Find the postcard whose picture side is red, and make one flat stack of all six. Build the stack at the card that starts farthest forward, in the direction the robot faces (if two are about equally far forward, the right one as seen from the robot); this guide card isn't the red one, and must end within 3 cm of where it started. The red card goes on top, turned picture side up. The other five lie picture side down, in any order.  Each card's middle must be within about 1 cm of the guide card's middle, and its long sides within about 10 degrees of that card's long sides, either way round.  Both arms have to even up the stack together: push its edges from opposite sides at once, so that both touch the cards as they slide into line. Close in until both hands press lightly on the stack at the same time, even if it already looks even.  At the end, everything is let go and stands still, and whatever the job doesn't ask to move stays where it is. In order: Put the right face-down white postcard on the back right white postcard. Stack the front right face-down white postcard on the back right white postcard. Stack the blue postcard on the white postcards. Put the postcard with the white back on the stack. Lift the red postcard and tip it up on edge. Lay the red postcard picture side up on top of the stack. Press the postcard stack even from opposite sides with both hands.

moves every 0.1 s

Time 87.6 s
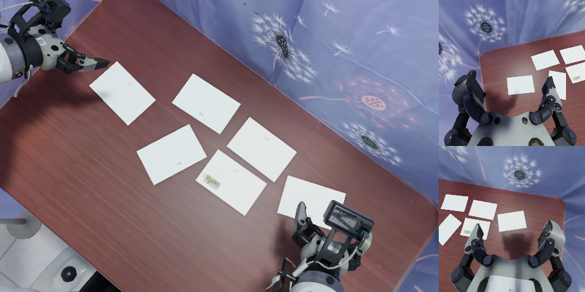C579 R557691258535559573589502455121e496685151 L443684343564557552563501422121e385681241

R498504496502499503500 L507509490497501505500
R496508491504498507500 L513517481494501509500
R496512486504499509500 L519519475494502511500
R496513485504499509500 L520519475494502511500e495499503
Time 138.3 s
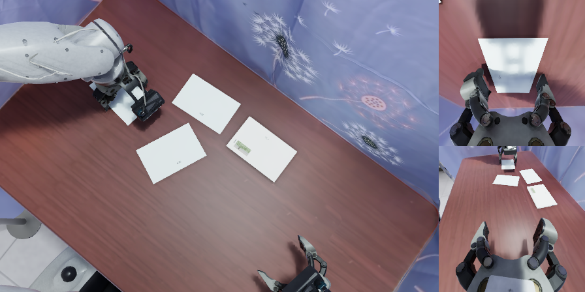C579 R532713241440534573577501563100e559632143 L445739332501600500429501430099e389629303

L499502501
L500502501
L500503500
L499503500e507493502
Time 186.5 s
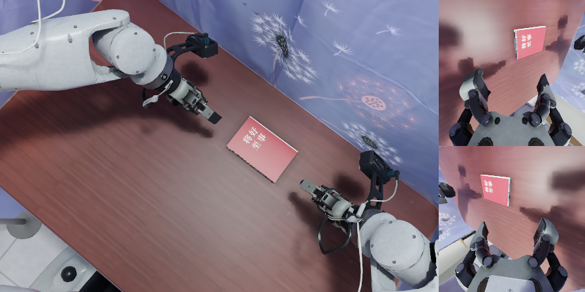C579 R554713269466583545572553456103e562633169 L496713314552583479561447441102e392638299

hold
hold
hold
hold
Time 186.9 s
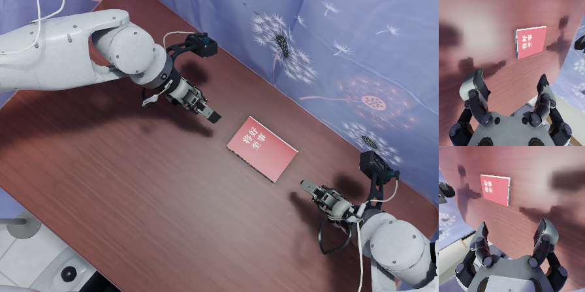C579 R554713269466583545572553456103e562633169 L496713314552583479561447441102e392638299

hold
hold
hold
hold
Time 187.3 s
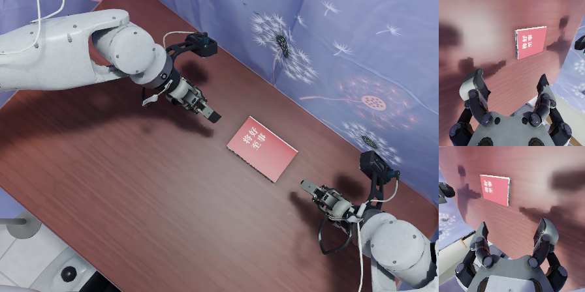C579 R555713269467583545572553456103e562633169 L496713314552583479561447441102e392638299

hold
hold
hold
hold
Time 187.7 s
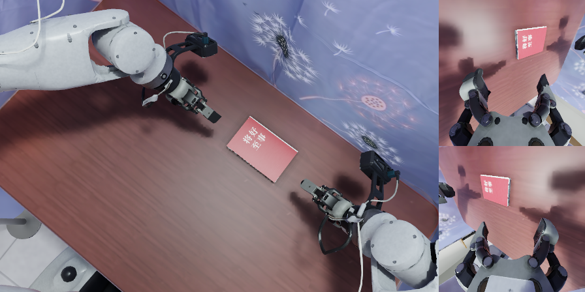C579 R555713269467583545572553456103e562633169 L496713314552583479561447441102e392638299

done
